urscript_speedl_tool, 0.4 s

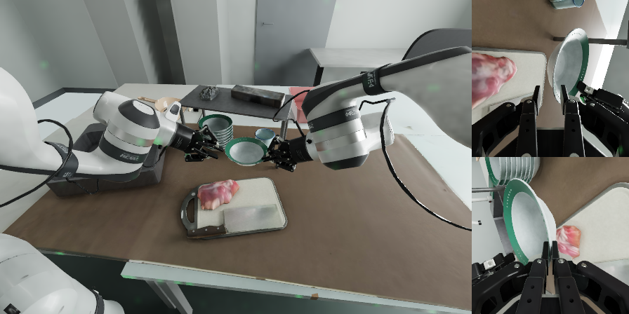R 93 449 517, -68 60 43, 50 80 -33, 7. L -72 424 523, 74 63 23, 60 -78 19, 31. Camera 623, -1 65 76, 100 2 0

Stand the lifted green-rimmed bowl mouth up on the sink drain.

speedl(in_tool([-0.001, -0.001, 0.001, 0.00, 0.00, 0.00]), a=5) # right
rq_move(255) # right
speedl(in_tool([0.007, 0.007, 0.069, 0.06, 0.00, 0.01]), a=5) # left
rq_move(167) # left
